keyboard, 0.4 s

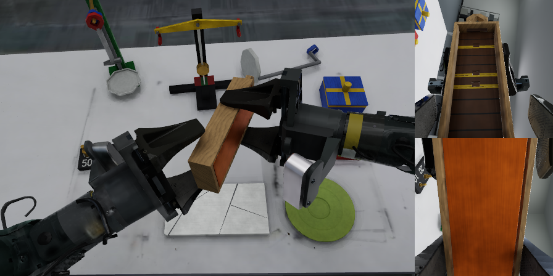R 20 334 237, -92 17 36, -11 -98 17, 59. L -33 324 178, 83 -2 55, -12 -98 14, 81. Camera 569, -6 85 52, 100 7 0

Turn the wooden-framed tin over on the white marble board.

R> x9 L> a36 r9 w4 i5 q7 j9
